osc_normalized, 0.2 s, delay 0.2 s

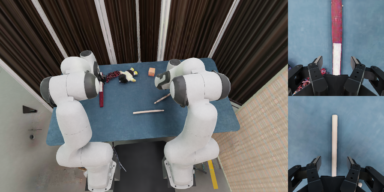R 510 -237 73, 0 -1 -100, -85 -52 0, 57. L 591 311 91, 0 0 -100, -8 100 0, 63. Camera -169 -24 1135, 52 -1 -86, -4 -100 -1

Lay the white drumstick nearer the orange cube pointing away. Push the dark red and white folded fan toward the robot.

[0.000, -0.005, -0.076, 0.000, 0.000, 0.000, -0.34, 0.007, 0.004, -0.098, -0.003, 0.004, -0.012, -0.48]
